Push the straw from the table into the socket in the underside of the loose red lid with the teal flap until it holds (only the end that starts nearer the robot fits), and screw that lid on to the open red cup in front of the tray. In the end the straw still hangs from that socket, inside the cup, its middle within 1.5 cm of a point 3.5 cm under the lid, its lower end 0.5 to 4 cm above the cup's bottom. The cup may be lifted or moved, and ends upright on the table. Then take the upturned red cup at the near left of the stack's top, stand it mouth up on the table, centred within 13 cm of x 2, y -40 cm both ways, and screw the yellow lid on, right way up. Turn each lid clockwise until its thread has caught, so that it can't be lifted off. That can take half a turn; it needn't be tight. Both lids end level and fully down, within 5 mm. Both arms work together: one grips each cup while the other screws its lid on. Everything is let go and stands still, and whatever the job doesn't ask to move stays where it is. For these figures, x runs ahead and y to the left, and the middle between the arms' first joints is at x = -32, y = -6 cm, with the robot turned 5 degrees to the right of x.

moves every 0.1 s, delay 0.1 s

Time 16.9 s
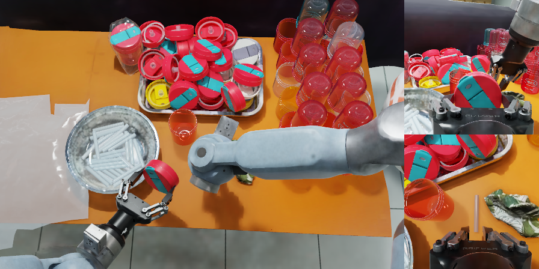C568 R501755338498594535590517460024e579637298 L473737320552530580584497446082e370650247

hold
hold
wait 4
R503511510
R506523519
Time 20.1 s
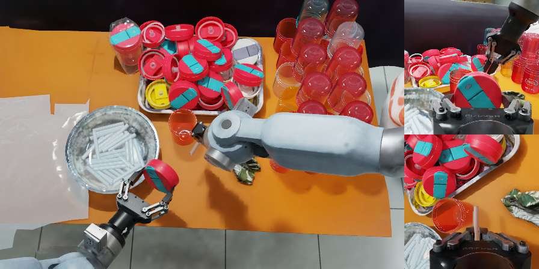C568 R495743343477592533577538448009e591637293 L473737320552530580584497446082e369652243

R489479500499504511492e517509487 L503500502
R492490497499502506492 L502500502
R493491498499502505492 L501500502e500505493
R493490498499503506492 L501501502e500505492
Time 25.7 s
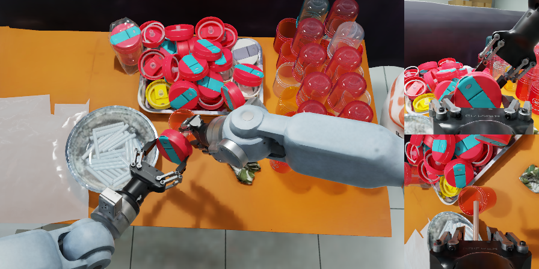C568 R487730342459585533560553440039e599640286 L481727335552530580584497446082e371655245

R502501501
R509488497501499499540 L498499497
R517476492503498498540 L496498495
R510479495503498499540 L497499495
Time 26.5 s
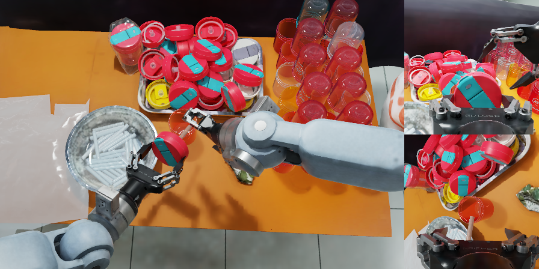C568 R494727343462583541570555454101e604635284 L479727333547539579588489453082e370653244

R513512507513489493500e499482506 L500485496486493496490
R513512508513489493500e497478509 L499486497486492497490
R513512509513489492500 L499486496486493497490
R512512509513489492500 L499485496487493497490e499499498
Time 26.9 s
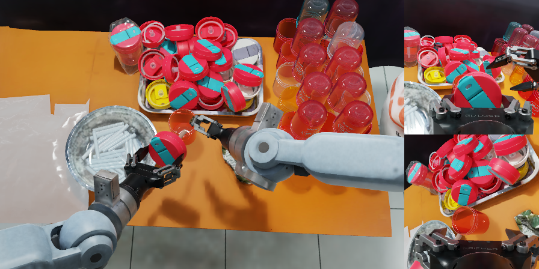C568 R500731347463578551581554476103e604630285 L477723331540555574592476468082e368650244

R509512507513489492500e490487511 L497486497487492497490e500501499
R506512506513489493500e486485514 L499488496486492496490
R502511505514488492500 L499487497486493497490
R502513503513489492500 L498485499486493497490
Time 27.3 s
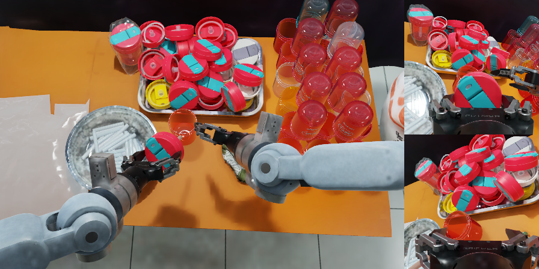C568 R503736350462571559588547500103e601626289 L475720329534569564593468485082e369649245

R496513500513489493500 L498485499487492497490
R494513499513489493500e478503514 L498486499487492497490
R490514496512489492500e475504515 L499487498486493497490
R487512497513489492500 L497487500487492497490
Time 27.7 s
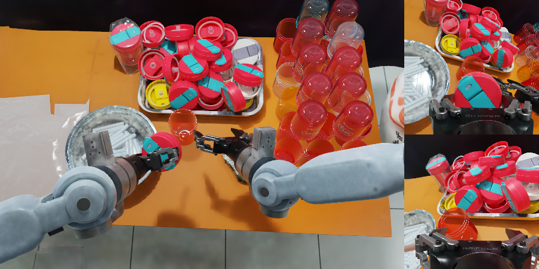C568 R502740350459563566591536522103e594628293 L474716326530580551593462504082e370649249

R487513497513489493500 L496488501487492498490e507505511
R488516494513489492500 L496489500486492498490e507504511
R489513496512490493500 L498492503492495498490
R489511496510491494500e488516501 L498496505
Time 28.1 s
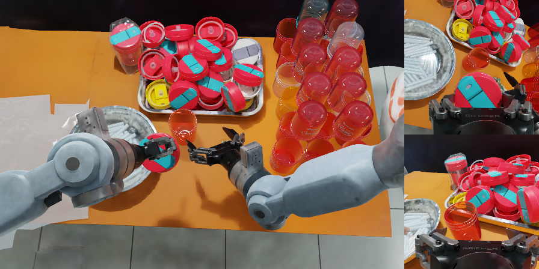C568 R496745349455554571589520542103e585632297 L473712325528588538590462521082e372650254

R493509498508494495500e495516498
R496506499504497497500
R495504499503497498500
R494503499504496498500
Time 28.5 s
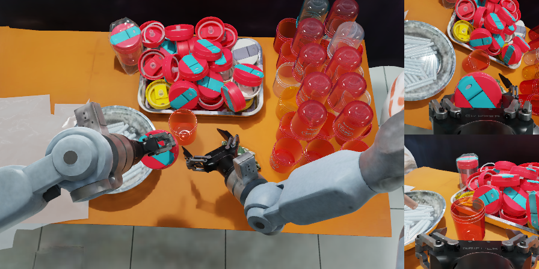C568 R494748348452550572586511550103e581636298 L473711325528588538590462522082e373650255

R494505498505496497500e499511497 Le497494501
R495505498505496497500e501512496 Le497493502
R496505498504497498500
R497504500504497498500
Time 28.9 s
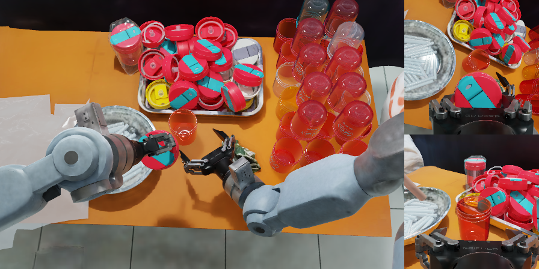C568 R492749348450546573583503555103e580639297 L473711325528588538590462522082e372648255

R497503499
R499502499
hold
R498500499
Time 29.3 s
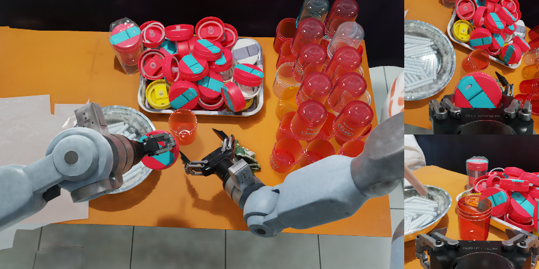C568 R491750348449545573582501557103e579641297 L473711325528588538590462522082e372648255

hold
hold
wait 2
R492507511
R484514521
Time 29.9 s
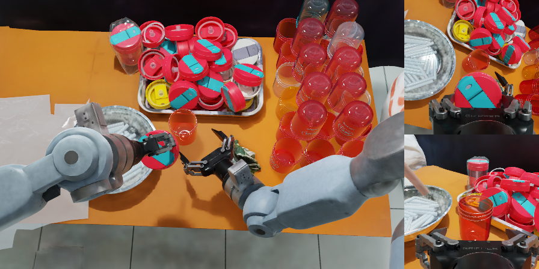C568 R491751348449545573582501557103e578641297 L473711325528588538590462522082e372648255

R486511521
R489510520
R488512520
R490507514500500500492e494511497
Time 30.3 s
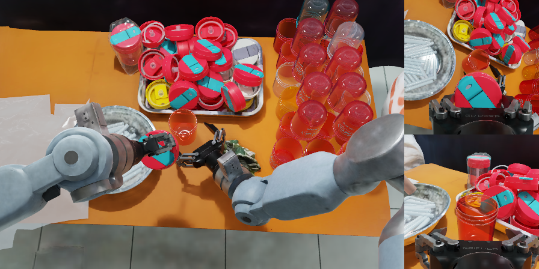C568 R485756355448545573582501557103e573646297 L473711325528588538590462522082e372648255

R498502507500501500492
R502500502500501500484
R502500501500500500484
R501500501500500500484
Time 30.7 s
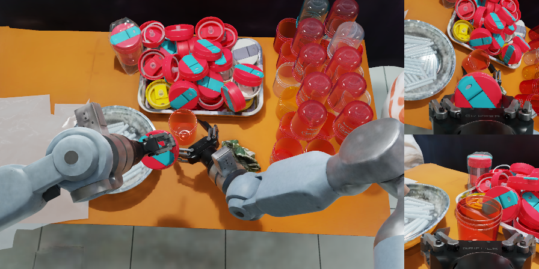C568 R483757358449545573582501557090e572648297 L473711325528588538590462522082e372648255

R502500501500500500484
R502500501500500500484
R501500500500500500484
R500500500500500500484
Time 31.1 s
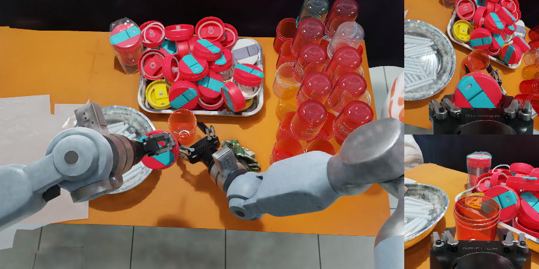C568 R483757358449545573582501557072e572648297 L473711325528588538590462522082e372648255

R500500500500500500492
R500500500500500500492
R500485496502501499492
R500471492504501497490
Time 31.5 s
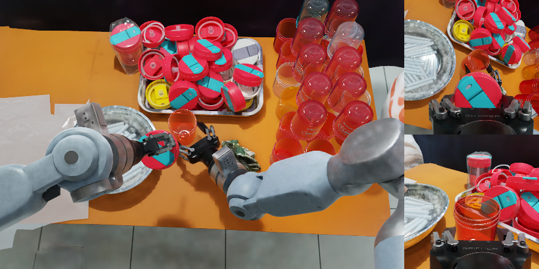C568 R484756358449545574582500557072e572647297 L473711325528588538590462522082e372648255

R497477492 Le498494501
R498492489506500496490 Le498493502
R502501485512503491490e486514498
R497504478513502490490e480522496
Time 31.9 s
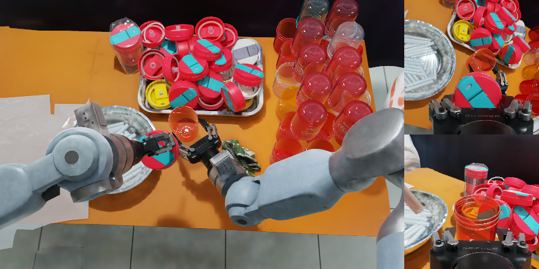C568 R485749356454540579583489554072e570644299 L473711325528588538590462522082e372647256

R497505477513502491490
R500503480514503490490 L503511504
R498503481514502489490 L507521509
R495494482510501492490 L507526509
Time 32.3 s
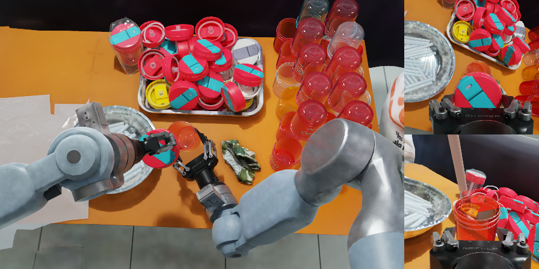C568 R485750348463530588583467546072e556649299 L474713327528588538590462522082e373648256

R494487486506500495490 L505522507
R495486489504501498490 L504518505
R495490492 L503511503
R497495496 L503510502
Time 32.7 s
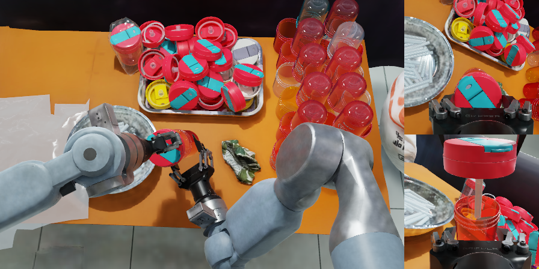C568 R483746343466524591581458542072e547649299 L476721330528588538590462523082e376651259

R498498499 L503509504
L503510502
L502508502
L502507502
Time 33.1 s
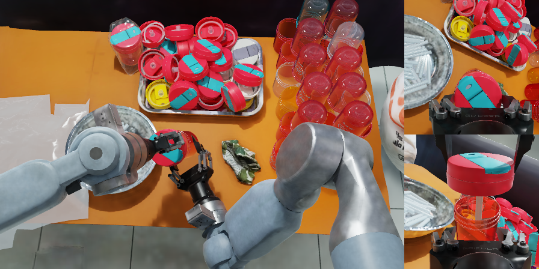C568 R483745342466524591581458541072e547649299 L477724331528588538590462523082e377653259

L502507502
L502507502
L502507501
L501504501
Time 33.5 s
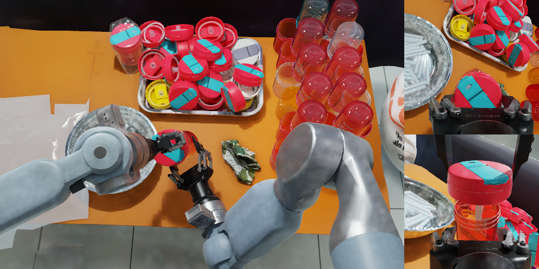C568 R483745342466524591581458541072e547649299 L478726332528588538590462523082e378654260

L501502499
hold
hold
L502509504
L503515508
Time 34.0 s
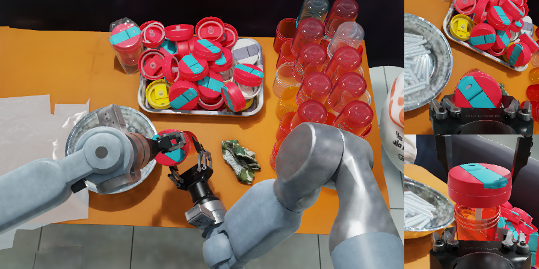C568 R483745342466524591581458541072e547649299 L478727333528588538590462522082e378654260

L501516507
L501512505
L502510503
L502507501
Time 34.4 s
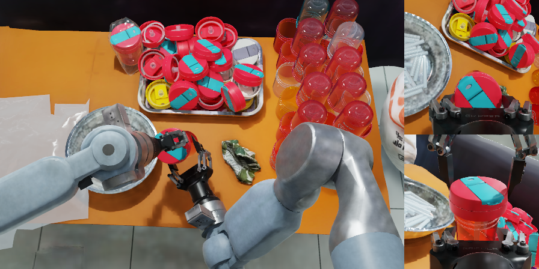C568 R483745342466524591581458541072e547649299 L479732335528588538590462523082e380656261

L502507501
L503507501
L503507501
L503506501
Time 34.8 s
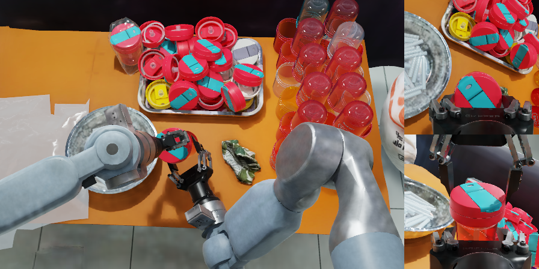C568 R483745342466524591581458541072e547649299 L480735336528588538590462523082e381657262

L503506501
L502508501
R498499499 L501508501
R496499498 L500507500506518508490
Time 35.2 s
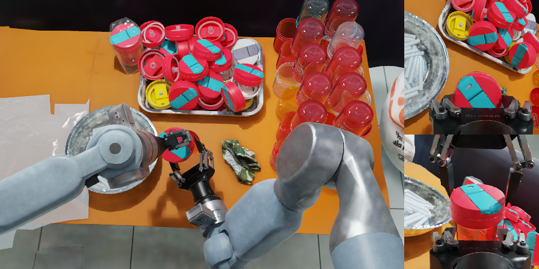C568 R484745343467524591581457541072e547649299 L481736337529588538589461522082e382658263

R494498498 L498506499511535516490
R492498497 L496506498507523511490e499495503
R492497497 L496505499501506504490e500502498
R494498498 L497505499
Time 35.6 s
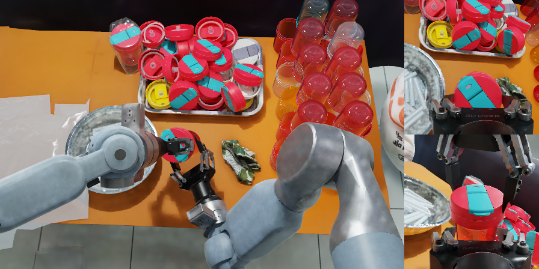C568 R484746343467524591581457541072e547649299 L481736337529588538596473489082e382655265

R495498499 L498505499
R495498499 L498505499
R495498499 L498504499
R495498499 L498504499
R495498499 L498505499
R495498499 L498505500
R495498499 L498504499
R495498499 L497504499
R495498499 L498504499
R495498499 L498504499
R495498499 L498504499506519508490
R495498499 L498504499512538517490
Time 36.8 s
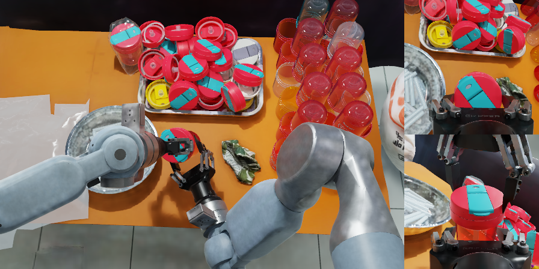C568 R484746343467524591581457541072e547649299 L481736337529588539596476484082e382655265

R497499499 L498503498514545520490
L499502498514546520490
R498499499 L498503498513545520490e503437539
R497499499 L497502499514546521490
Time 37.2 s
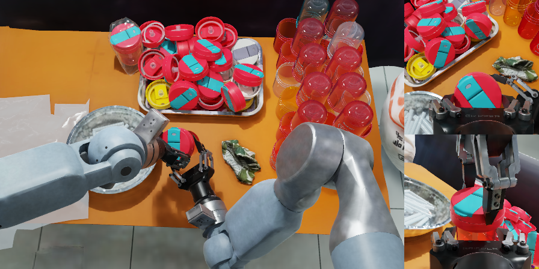C568 R484745342467524591581458541072e547649299 L481737338530587538568509427082e381644272

R498500499 L497502499515546521490
R498500499 L497502499514546520490
L497502499514546520490
L497502500515546521490e526451526
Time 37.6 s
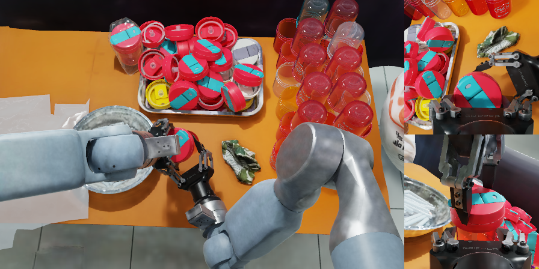C568 R484745342466524591581458541072e547649299 L481737338530588537502539408082e386623284

L497502500515546521490e530454524
L496501500515546520490
L494495499508526512490
R502502500 L494490497502507504490
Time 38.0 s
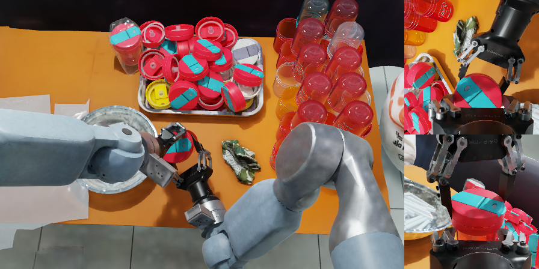C568 R482744342465523591581459541072e546649299 L481737338529588537440547435082e396607292

R505504500 L498492498
R508505501 L501495498
R511506502500502498490 L503495499
R511506502500502498490 L504495499
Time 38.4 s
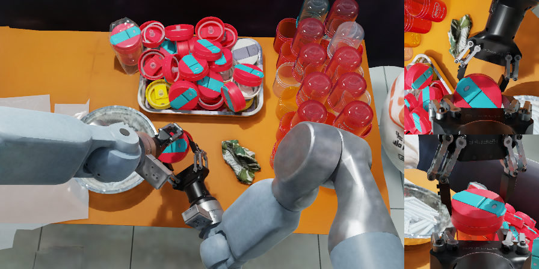C568 R480743342464523590581459543072e546649300 L479736337528589536437546437082e396604292

R511506502500502497490 L504496499
R511507502500502497490 L504496500
R511507502 L504496499
R511507501 L504497499
R511507501 L504497499
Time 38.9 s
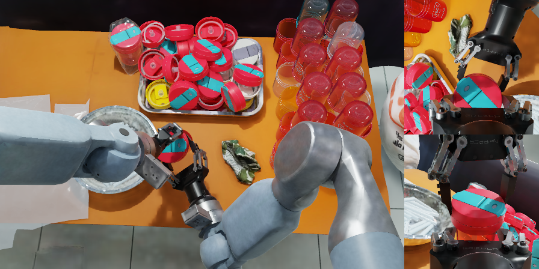C568 R480743342464522590580459543072e546649300 L479735337528589537437546437082e396604292

R512507501 L504497499
R512507502 L504497499
R511508502 L504498500
R511508502 L504498500
R511508502 L504498499
R511508502 L504498499
R511508502 L504498500
R511508502 L503498500
R511508502 L503498500500501499519
R511508502 L504498499500501499519
R510506501 L500499502501500500515
R509504501 L494503502500499502505
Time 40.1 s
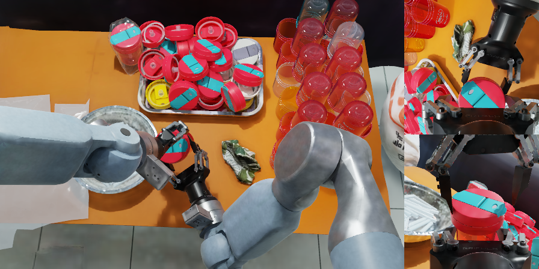C568 R481744342464524590580458543072e546649300 L482734336531588536437547439098e396604292

R507502502 L493504501
R504501502 L495503501
R503500501 L497502500
L494488494500500500492
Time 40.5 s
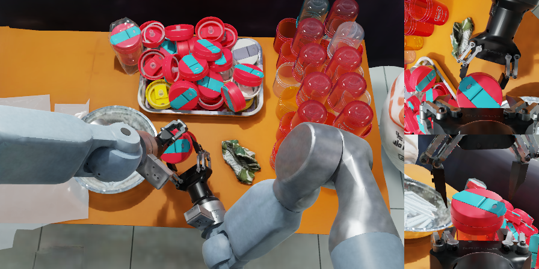C568 R482745342465524591580457542072e546649299 L480734337529588537436547439100e396603291

L490474489500501501492
L491470488501502501484
R503502503494499505490 L497479493502508503484
R506504506489498509490 L498489496503513506484
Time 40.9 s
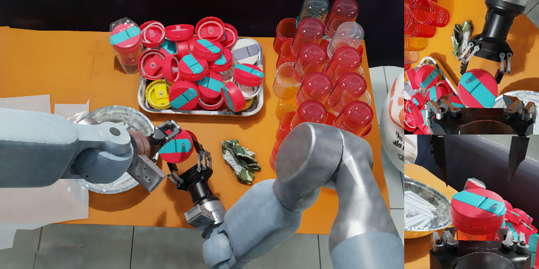C568 R483745342465525590581459543072e549649299 L477726334529589536434546441087e393597288

R509501510487499510490e550490501 L500494501504516508484
R507500509487498510490e556493496 L501497501503518508484
R509501508486499510490 L500498504503518508484e510490504
R507501508487498510490 L498498508504517508484e510491503
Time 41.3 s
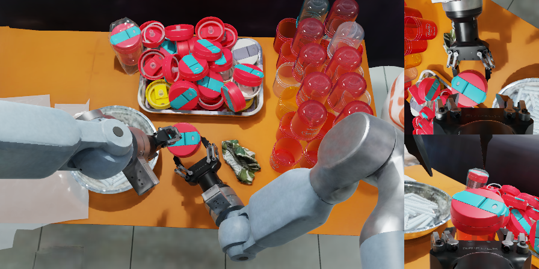C568 R486748345459537583583478551072e565645299 L478724333528590534418541461065e397590289

R505499509488498511490e538492492 L498501511504516508484
R508502509488499510490e538495489 L497503514504517508484
R505513506492500506490 L493507520504517508484
R500521504498499502490 L491509525505516508484
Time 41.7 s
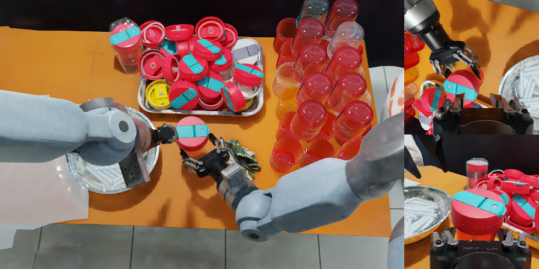C568 R490750347451545575584499555072e578643297 L477725337527591532407533485044e402587291

R499520501 L489512531504515508484
R499513501 L489514533503514508484e511510509
R498506501 L491510524503509505484e504510506
R498503499500500501532 L492511523502507503487
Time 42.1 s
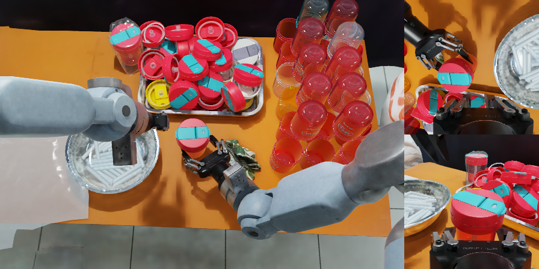C568 R490756348451545574583500555072e577647295 L474729349524592532403523507022e408588295

R499502498499500500532 L491515526502510504493
R498501498499500500526 L487516531503509505500
R496499499500499500508 L487516531502509505500
R496499499 L488516532502509505500
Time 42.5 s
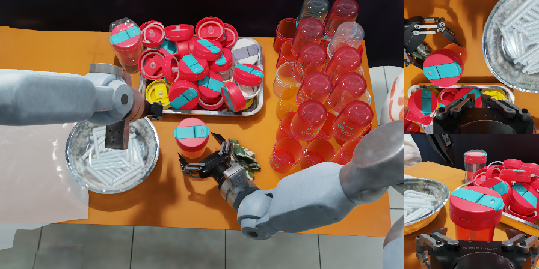C568 R490757348451545574584501555103e577647296 L470734359523592531404517521013e412592298

R498499500 L487517534503509505500e509521508
L491512522501506504500e503517505
R505493492 L492512522501505503500
R511487483 L492513528502508503500
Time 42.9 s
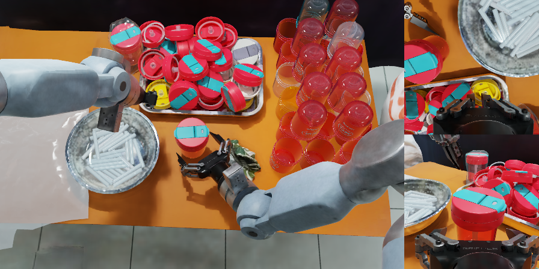C568 R490756348450545574583500555103e577646296 L466739369521593531406511532013e416598301

R514486480 L488516531502509505500
R510491485e515495496 L489512522502506504500
R507492488e515497495 L492509519502504503500e502517502
R508492489 L493509516501505502500e500518502
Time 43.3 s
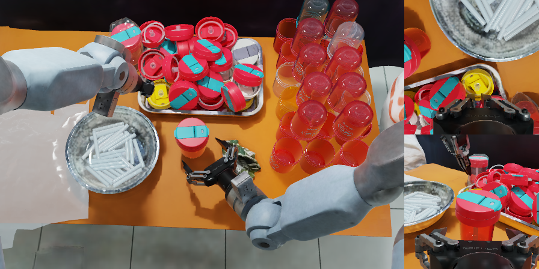C568 R494751341450545574583500556103e581643295 L463744379520593532410505542013e420605303

R507493489 L496508516501504501500
R507494492 L495507514501503502500
R506495494 L497506510500503502500
R505496495 L496505508500502502500
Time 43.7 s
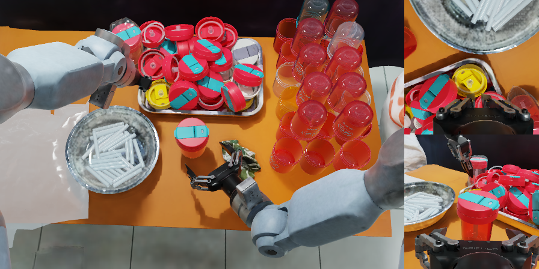C568 R496749338450545574583501556103e585642294 L462747385520593532412503547013e421610304

R504496496 L496504507501502501500e497511499
R505497497e508500496 L498504504e495511499
R504497497e509501495 L499505503500501500500
R504498497 L499504505
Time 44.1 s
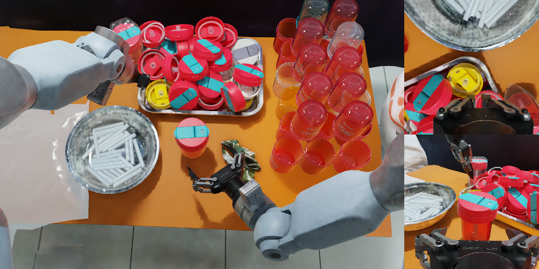C568 R497747336450545574583500556103e587641294 L460748387519593532413501550013e421613304

R503498496 L499503505500502501500
R503499498 L498503503
R502499499 L499502500e497504499
R502500500 L500502499e496504499
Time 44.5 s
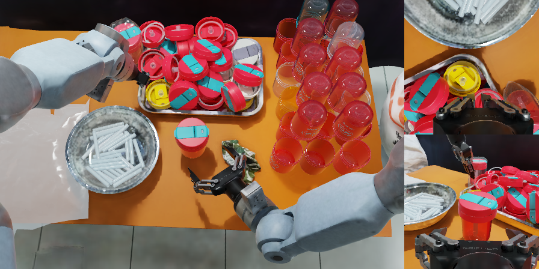C568 R497747335450545574583501556103e588641293 L460749389519593532414500552013e422615304

R502500501 L501501499
R502500501
R502500501
R502500501
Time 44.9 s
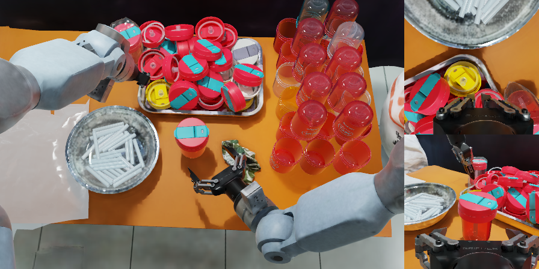C568 R497747335450545574583501556103e588641293 L460749389519593532414500552013e421616304

hold
hold
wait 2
L500514503
L499528507
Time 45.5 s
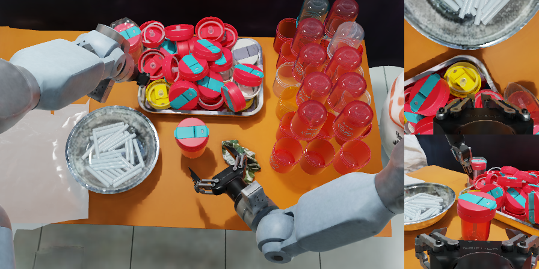C568 R498746335450545574583501556103e588641293 L460750389519593532414500552013e422617304

L500533506
L499528508
L500519508
L501514506e505523497
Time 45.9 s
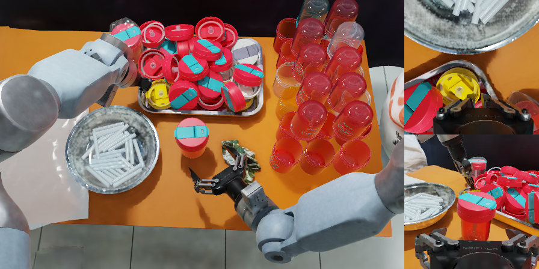C568 R498747335450545574583501556103e588641293 L460761391519593531414500552013e427628304

L500507504500500500487e500514497
L502502502500499499487
L500499502500500500494
hold
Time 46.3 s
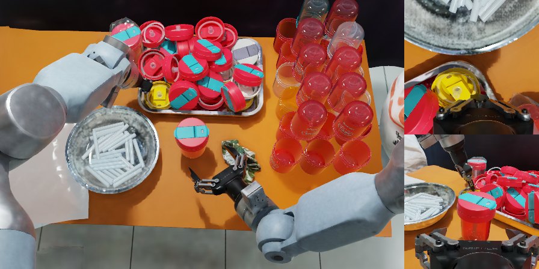C568 R498747335450545574583501556103e588641293 L460764392519593531414500552001e428633303

hold
hold
L500494500503500508500
L499489499505500516500
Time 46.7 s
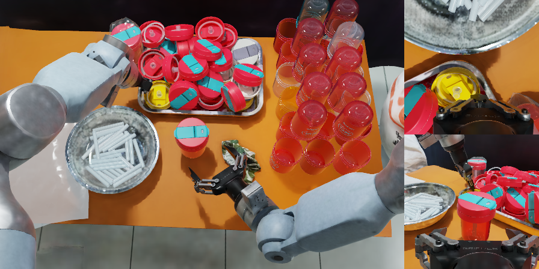C568 R498747335450545574583501556103e588641293 L459764393516593532414497551001e428632303

L505484496505501518500
L504484495505501518500
L501484494503501516500e509490503
L500484494501501515500e508494502
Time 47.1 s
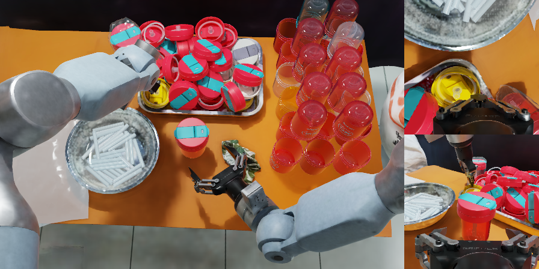C568 R498747335450545574583501556103e588641293 L458758392492592539418472550001e432625305

R497496498507496499500 L494483497498500507500
R495492497514492497500 L489483499496500500500
R495495495515492496500 L478478497496499492500
R495495496515492496500 L474475492496499487500
